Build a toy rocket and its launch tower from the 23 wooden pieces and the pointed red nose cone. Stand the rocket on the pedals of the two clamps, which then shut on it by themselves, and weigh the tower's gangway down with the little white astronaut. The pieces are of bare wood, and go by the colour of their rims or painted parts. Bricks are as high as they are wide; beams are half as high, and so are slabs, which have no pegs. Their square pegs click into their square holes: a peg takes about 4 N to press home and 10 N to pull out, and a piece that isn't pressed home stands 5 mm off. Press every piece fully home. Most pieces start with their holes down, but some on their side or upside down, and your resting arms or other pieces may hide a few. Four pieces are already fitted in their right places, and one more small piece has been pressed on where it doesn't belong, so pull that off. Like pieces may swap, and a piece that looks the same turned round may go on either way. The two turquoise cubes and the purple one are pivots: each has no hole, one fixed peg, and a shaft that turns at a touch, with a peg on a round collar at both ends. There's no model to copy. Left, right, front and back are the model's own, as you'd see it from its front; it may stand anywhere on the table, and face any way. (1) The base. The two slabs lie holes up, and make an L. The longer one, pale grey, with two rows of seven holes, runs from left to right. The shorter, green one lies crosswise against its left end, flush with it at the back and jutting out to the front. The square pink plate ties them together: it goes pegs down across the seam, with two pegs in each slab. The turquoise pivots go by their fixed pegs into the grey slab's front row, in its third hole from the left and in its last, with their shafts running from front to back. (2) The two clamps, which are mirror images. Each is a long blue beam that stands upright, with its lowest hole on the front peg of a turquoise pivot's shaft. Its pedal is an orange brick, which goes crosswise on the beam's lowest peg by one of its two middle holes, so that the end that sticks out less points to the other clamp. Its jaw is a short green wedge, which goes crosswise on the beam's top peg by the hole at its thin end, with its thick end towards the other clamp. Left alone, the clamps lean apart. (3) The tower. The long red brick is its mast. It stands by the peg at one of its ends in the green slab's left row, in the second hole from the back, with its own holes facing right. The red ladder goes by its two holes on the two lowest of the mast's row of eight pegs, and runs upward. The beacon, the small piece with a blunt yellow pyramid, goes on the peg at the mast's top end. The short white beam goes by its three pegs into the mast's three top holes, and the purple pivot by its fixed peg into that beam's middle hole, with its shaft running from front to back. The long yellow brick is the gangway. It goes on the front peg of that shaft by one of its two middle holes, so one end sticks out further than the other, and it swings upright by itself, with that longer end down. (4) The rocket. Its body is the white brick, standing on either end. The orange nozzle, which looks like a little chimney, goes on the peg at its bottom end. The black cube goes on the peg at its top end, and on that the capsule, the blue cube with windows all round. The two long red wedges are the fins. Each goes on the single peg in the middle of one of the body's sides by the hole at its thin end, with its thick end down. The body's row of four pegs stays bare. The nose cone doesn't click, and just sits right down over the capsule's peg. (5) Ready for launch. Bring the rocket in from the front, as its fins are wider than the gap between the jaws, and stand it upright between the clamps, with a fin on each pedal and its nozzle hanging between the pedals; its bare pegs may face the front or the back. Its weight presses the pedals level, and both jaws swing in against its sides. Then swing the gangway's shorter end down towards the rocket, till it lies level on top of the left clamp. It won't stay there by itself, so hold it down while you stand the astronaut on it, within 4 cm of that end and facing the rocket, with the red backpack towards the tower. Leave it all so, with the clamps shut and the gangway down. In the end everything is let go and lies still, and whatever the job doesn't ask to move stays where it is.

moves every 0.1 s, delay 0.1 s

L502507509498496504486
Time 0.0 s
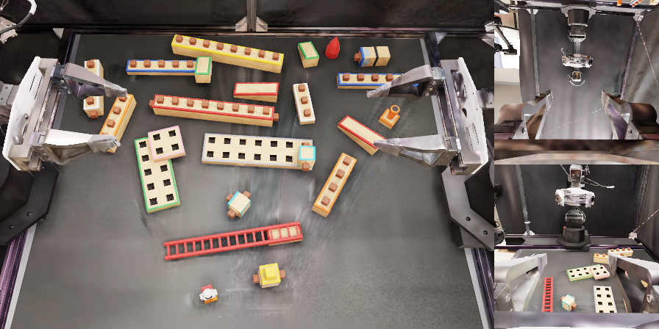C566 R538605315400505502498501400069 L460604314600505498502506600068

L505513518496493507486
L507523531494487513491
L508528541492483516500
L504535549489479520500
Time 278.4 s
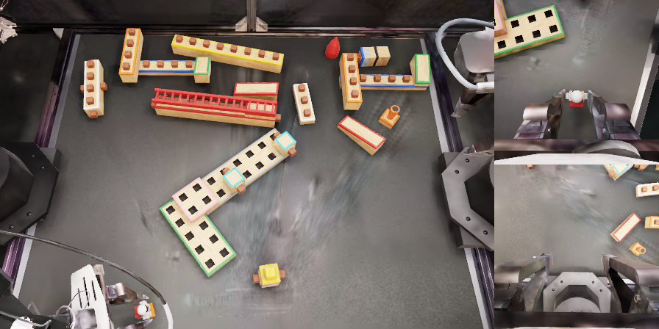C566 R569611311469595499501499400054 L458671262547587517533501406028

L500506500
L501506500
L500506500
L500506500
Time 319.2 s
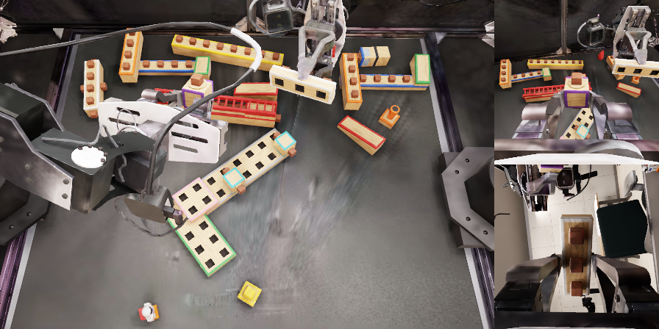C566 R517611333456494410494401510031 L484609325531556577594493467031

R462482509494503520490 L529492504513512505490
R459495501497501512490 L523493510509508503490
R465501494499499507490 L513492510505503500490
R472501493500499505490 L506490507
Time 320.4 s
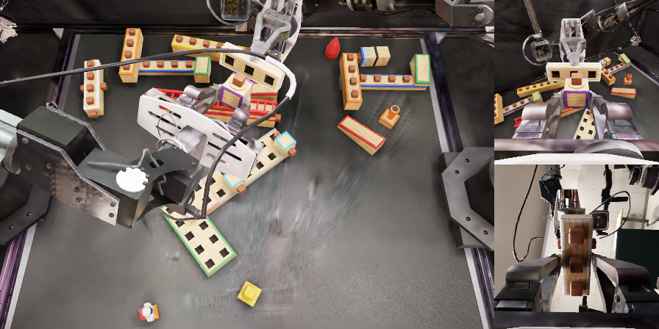C566 R500609337455477414516403517031 L495608326539545580588508453031

R500495498
R500496498
R501497500
R501497500
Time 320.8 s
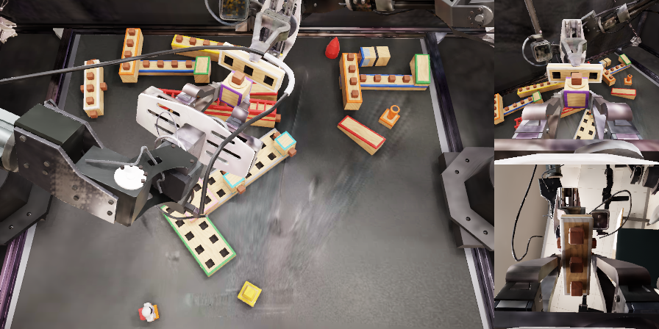C566 R499608336456477413517403517031 L495608326539545580588507453031

R501498500
R501498499
R501498500
R500498500
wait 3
L499501500
L497501501502501499490
L499502504
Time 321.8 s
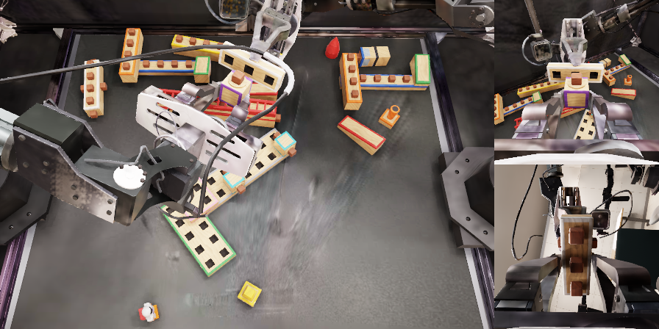C566 R499608336456477413518403516031 L495607326539545581588507453031

L500505506
L501506507
L501506508
L500505505
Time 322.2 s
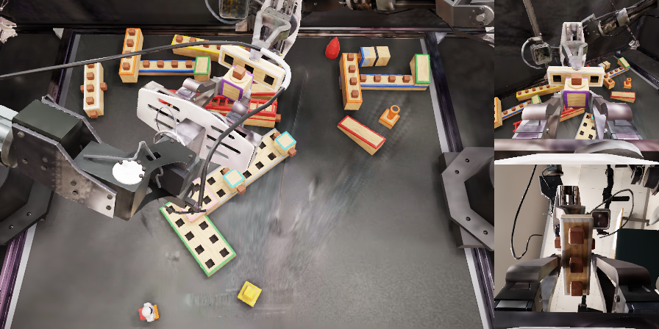C566 R499608336456477413518403516031 L496607328540543581588507453031

L499506503
L499507501
L500506501
L500506502
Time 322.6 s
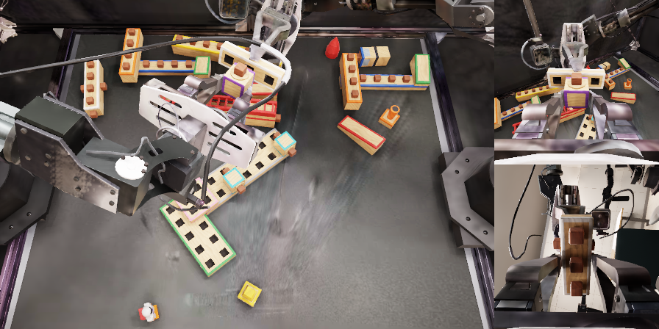C566 R499608336456477413518403516031 L496607329540543581588506453031

L500505503
L500506502
L500505503
L500505502
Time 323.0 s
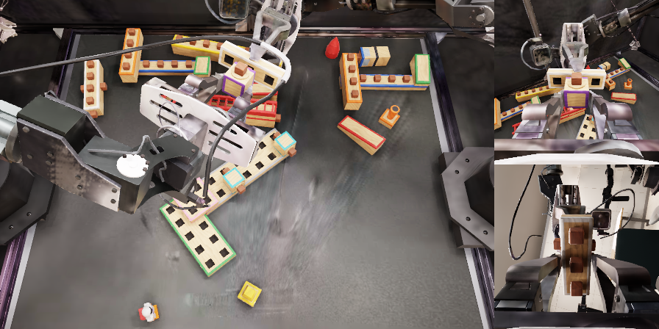C566 R499608336456477413518403516031 L496607330540543581588506453031

L500505502
L500505502
L500505502
L500505502
L500506502
L500504502
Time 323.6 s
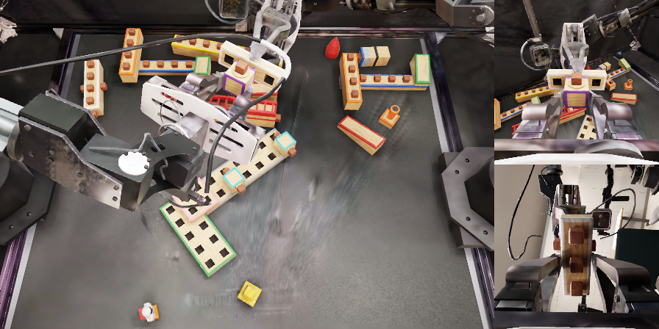C566 R499608336456477413518403516031 L496607330540543581588506453031

L500504502
L501503500
L501503501
L501503501
L501503501
L501501502
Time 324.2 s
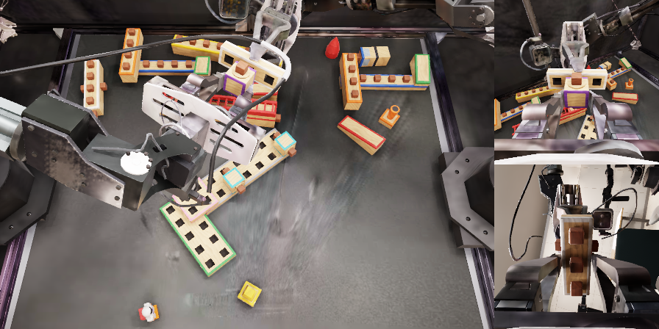C566 R499608336456478413518403516031 L496608331540543581588507453031

L501502502
L501501502
L501501502
hold
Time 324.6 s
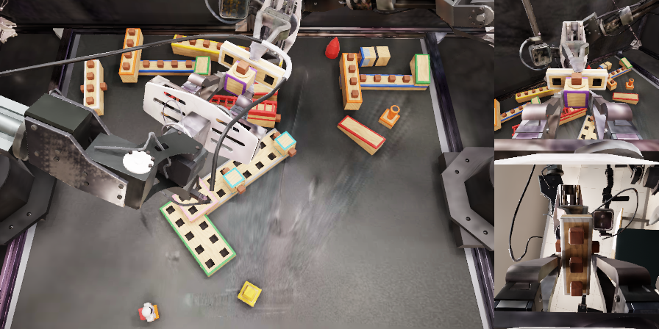C566 R499608336456478413518403516031 L497608331540543581588507453031

L501501502
hold
L501501502
L501501501
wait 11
R500499496 L500501503499499501490
R499499493500499500490 L500502506499499502490
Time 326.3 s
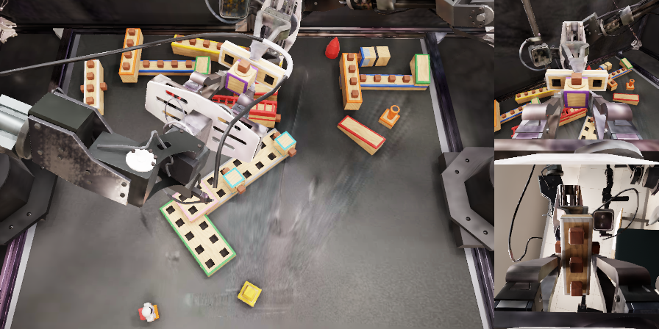C566 R499608336456478413518403516031 L497609332540543581588508453031

R499499491500498500490 L500501509
R499498488 L500501511500498501490
R498498486499497501490 L500501513
R498497483499496501490 L500501514500497500490
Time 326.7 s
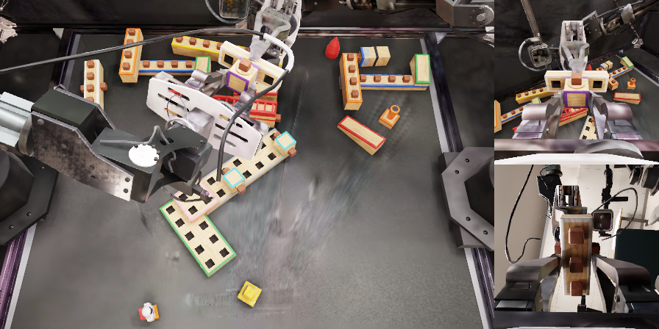C566 R499608336455478413517403516031 L497609333539544581588509453031

R498497480499495501490 L499501515501497500490
R497496478499495501490 L499501517501496500490
R497496475499494501490 L498501519501496501490
R496496472500494501490 L498501521501495501490
R495496470500493501490 L498501523501495500490
R500500500500500500490 L500500500500500500490
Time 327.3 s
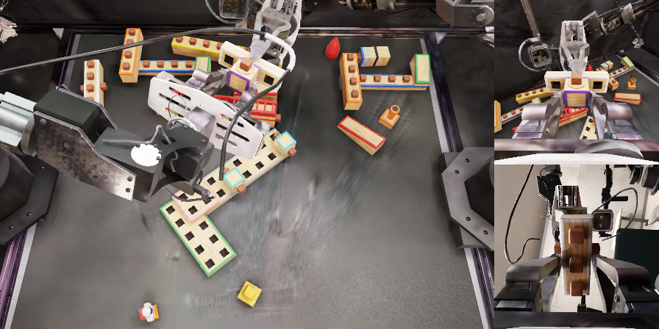C566 R499608336456478413517403516031 L497609333539544581588509453031

L500500500
R499500498 L500499502
R500500498 L500499503
R500499499 L500500501
hold
R500500500 L500500500
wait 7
R500500503 L500499498
R501501505500501500490 L500500496500501500490
R501502507 L500500494
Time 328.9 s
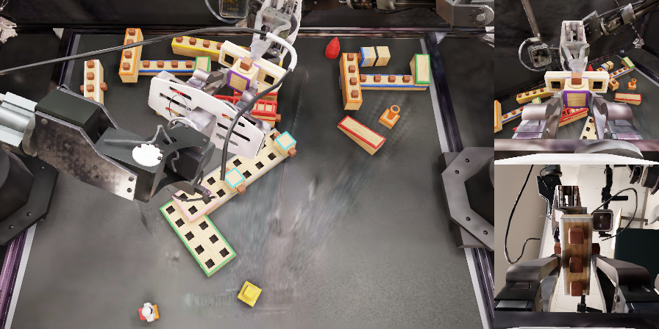C566 R500608336456478413517403515031 L498609333539544581588509453031

R502503509499502499490 L500500492
R502503511 L500500490499502500490
R503504512499503499490 L500500489
R503504512 L500500489
R502504511 L500500489
R503504512 L499501490
R503504511 L500500490
R503504512 L500500490
R502504511 L500500491
R503504511 L500500491
R503504511 L500500492
R503504511 L500500492
R503504511 L500500491
R503504511 L500500491499502499524
R503504511 L500500491500502499524
R502504511 L500501492500502500520
R501504504
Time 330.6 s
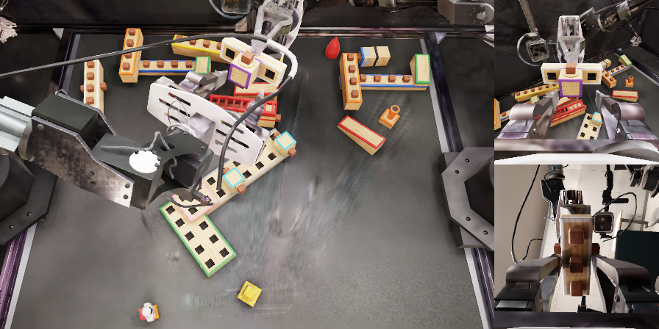C566 R500607339454478414518403516031 L498609330540545580587509452052

R500505498 L499498504
R499503497 L499498504
R499503497 L499498504
R499503497 L500499503
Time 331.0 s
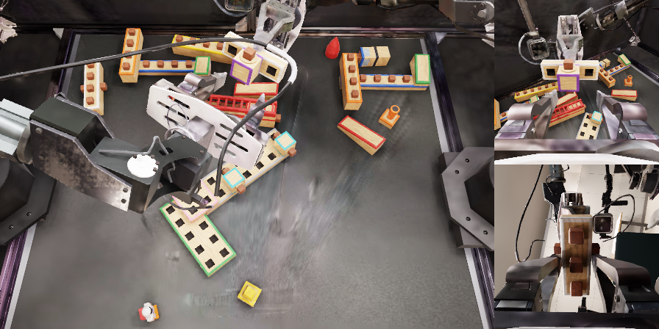C566 R501608340453478415518403516031 L498609330540544580587509451053

R499502498 L500499502
R500501498 L495493494
R500502498 L490487486
L475482486494494494500
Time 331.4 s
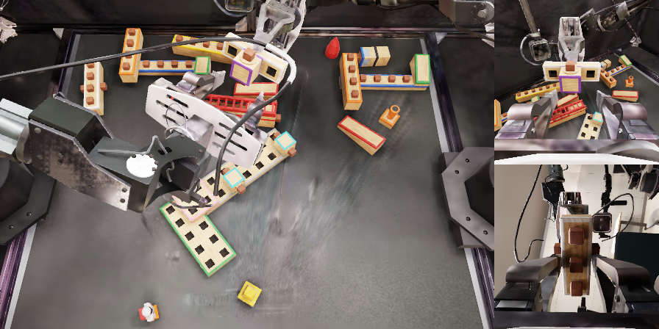C566 R501608340453478415518403515031 L497608330539544581587509452053

L464478486488490490500
L450480499481483485500
L441485511476478482500
R499507489505498501490 L436492511474476481500
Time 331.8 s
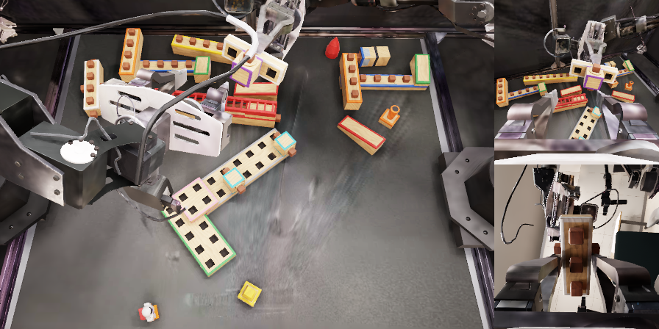C566 R500608339453478414517403516031 L483601327535552578593489466053

R497514477510496501490 L434496510473476481500
R498523460518492502490 L434501505473476483500
R499530447524489503490 L434504502473475484500
R505536439531485506490 L435509497472474485500
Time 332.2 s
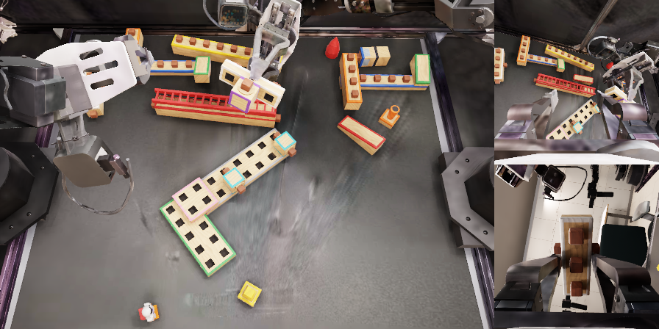C566 R499616330459490409518402503031 L459598331528569567591460503053

R510537437535482509490 L436511493472475485500
R516540445536479512490 L451517488472474486500
R520541453536478514490 L465522484472474488500
R522538466534477515490 L479524481473473489500
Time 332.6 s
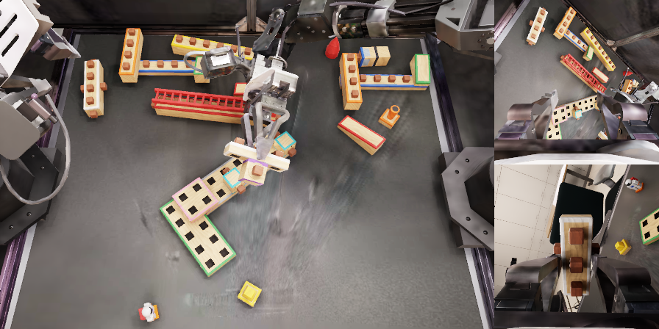C566 R503632309480525405532410470031 L438601329525584548573451547053

R523535474533476516490 L486524478472473490500
R523532482531474517490 L492521476472473490500
R521530487529473518490 L494518475472472491500
R519525493527472518490 L496515475474474492500
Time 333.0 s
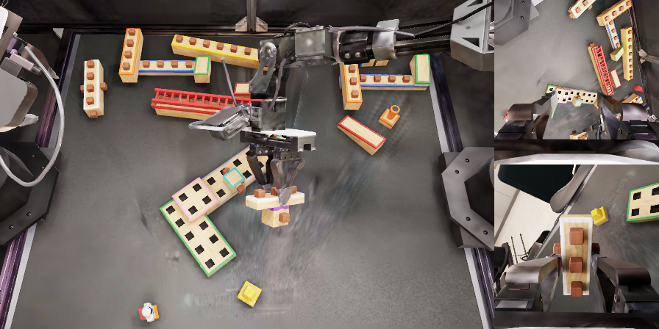C566 R511647299501558418560434454031 L432607322527593526542464583053

R517523497526471518490 L497512476476476493500
R513518502525470518490 L499510479479480496500
R511516504524469518490 L501508481482482497500
R507512507523468518490 L502507485486486499500
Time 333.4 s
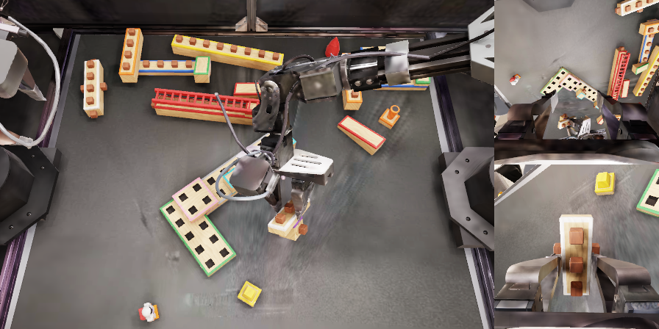C566 R518657297513581443587463468031 L429610315532595508512488598053

R504509508522468518490 L503506487489490499500
R500504509521467517490 L503505493493494501500
R497502510521467517490 L504505496497497502500
R495499509519468515490 L504504498
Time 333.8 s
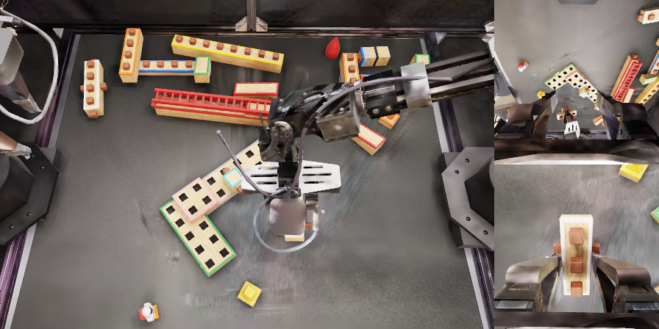C566 R519662299514595471599486502031 L429610312534594500501499600053

R492497509518469515490 L504505497
R491502507515474512490 L504504497
R491507506513478511490 L504504497
R492514504509485508490 L503504497
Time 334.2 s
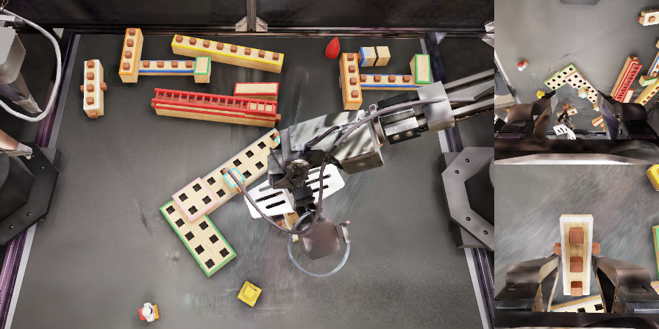C566 R518665301506600494592497538031 L429611312533594500500500600053

R494518504506490506490 L503502498
R497512503503495503490 L501501499
R499508504
R500504503
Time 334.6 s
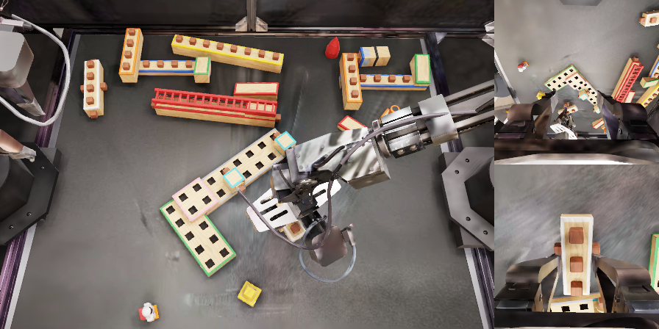C566 R516668301499600500587500550031 L430611311532595500499500600053

R499503502
R500503503
R500503503
R499502502
hold
